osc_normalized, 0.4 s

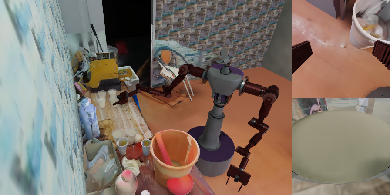R 589 -899 59, 63 -65 -43, -72 -69 -1, 72. L 522 394 -263, 58 -1 -81, -1 -100 1, 92. Base. Head -55 40. Camera 1664 385 1240, -65 -51 -56, -62 78 0

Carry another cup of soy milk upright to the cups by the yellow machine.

[-0.025, -0.192, -0.050, -0.012, -0.010, -0.009, -0.50, 0.000, 0.000, 0.000, 0.000, 0.000, 0.000, -1.00, 0.000, 0.000, 0.000, 0.000, 0.000]
